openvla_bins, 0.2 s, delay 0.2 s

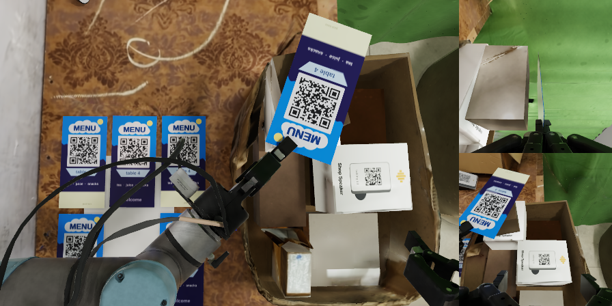R 267 105 432, -4 -40 91, 100 3 6, 88. L 89 -10 540, 72 -69 9, 3 -10 -99, 2. Camera 859, 4 -9 -99

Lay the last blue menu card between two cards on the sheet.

128 128 128 128 128 128 255 140 151 127 131 130 168 0
